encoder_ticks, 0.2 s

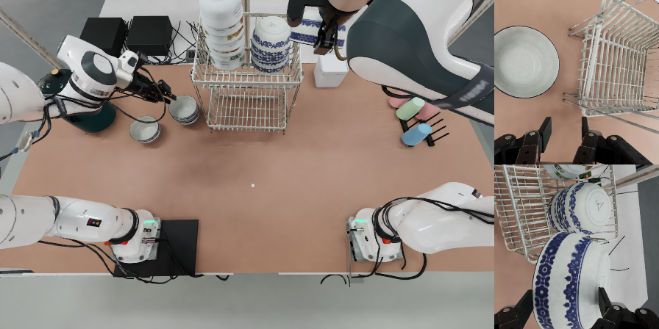R joints 34 -13 16 -95 -27 101 -26, 431 -166 606, 59 -9 -81, 79 -18 59, 76. L joints -10 -7 2 -137 -45 135 19, 509 357 262, 14 -54 -83, 3 -83 55, 39. Camera -55 18 936, 36 1 -93, -1 -100 -2
2433,1902,2234,969,1736,3198,1757,76,1929,1965,2065,492,1530,3583,2259,39

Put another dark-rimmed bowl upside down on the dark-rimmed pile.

2432,1903,2221,909,1686,3330,1713,36,1946,2050,2061,569,1681,3591,2130,40
